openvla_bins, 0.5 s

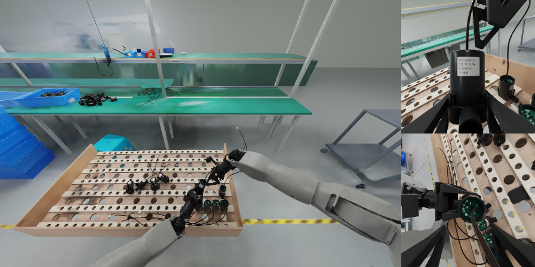R 49 269 727, -67 69 27, 28 -10 95, 65. L -8 335 759, 47 -49 73, 85 47 -24, 45. Base. Camera 927, 0 -77 -64

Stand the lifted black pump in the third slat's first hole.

129 125 127 129 128 128 186 129 128 124 132 131 132 98 128 128 128
